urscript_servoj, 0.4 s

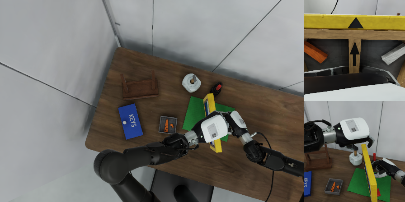R joints -75 -30 98 -7 59 14 -37, 436 88 141, -35 89 -30, 93 38 4, 17, tips -54 133 169, -50 169 165, -38 120 98, -57 127 97, -78 130 93. L joints -113 70 -121 -38 6 25 17, 421 125 316, 26 -17 -95, 31 -92 25, 39, tips 63 121 172, 59 182 165, 42 123 105, 60 125 99, 80 126 100. Camera 303 350 1218, 14 4 -99, 27 -96 0
servoj([-1.3172, -0.5189, 1.7176, -0.1251, 1.0340, 0.2509, -0.6460]) # right
rq_move(210) # right
set_thumb([-0.054, 0.133, 0.169]) # right
set_index([-0.050, 0.169, 0.165]) # right
set_middle([-0.038, 0.120, 0.098]) # right
set_ring([-0.057, 0.127, 0.097]) # right
set_little([-0.078, 0.130, 0.093]) # right
servoj([-1.9730, 1.2153, -2.1146, -0.6587, 0.1076, 0.4280, 0.2906]) # left
rq_move(149) # left
set_thumb([0.063, 0.121, 0.172]) # left
set_index([0.059, 0.182, 0.165]) # left
set_middle([0.042, 0.123, 0.105]) # left
set_ring([0.060, 0.125, 0.099]) # left
set_little([0.080, 0.126, 0.100]) # left

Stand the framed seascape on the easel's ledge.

servoj([-1.3510, -0.4676, 1.7663, -0.1256, 1.1403, 0.1744, -0.7357]) # right
rq_move(255) # right
servoj([-1.7540, 1.2423, -1.8283, -0.7127, 0.3053, 0.4525, 0.0370]) # left
rq_move(131) # left
set_index([0.058, 0.182, 0.165]) # left
